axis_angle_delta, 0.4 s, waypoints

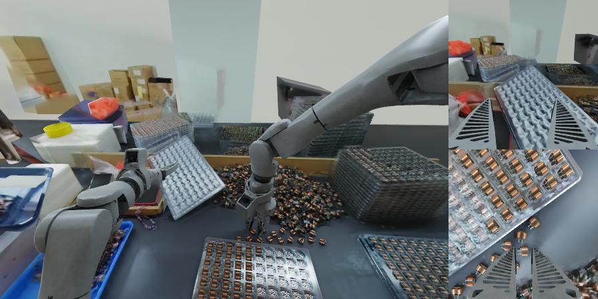R 304 -89 21, -1 1 -100, 68 73 0, 31. L 447 268 203, 94 0 -34, 0 -100 0, 119. Base. Camera -119 25 600, 87 0 -50, 0 -100 1

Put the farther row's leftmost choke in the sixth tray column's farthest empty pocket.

right position: 0.1 0.1 -0.1; rotation: -0.42 -0.89 0.20 0.3; gripper: 1.8
left position: 0.0 0.0 0.0; rotation: 0.50 0.76 0.41 0.1
base: 0.0 0.0 0.0
